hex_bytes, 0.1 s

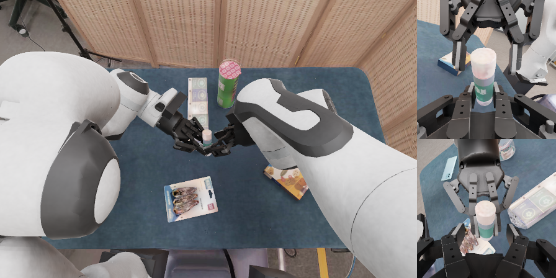R 9 656 256, -68 73 5, 46 38 80, 60. L -16 690 255, 79 36 -49, -35 -39 -85, 23. Camera 862, -1 93 38, 100 1 0

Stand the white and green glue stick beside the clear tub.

7F37F07787F97E97E644C7F88017F9800800800FFF
